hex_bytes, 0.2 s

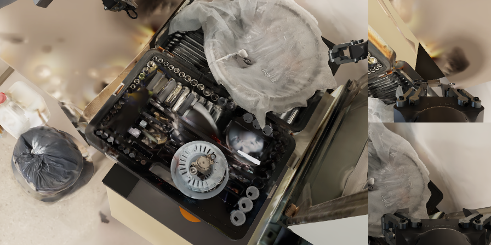R 456 639 417, 24 84 49, 92 -36 17, 103. L -11 803 594, 56 78 30, -47 0 88, 28. Camera 870, 14 93 34, 99 -15 0

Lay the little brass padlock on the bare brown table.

8008008008008008000008E283687283580A823E43
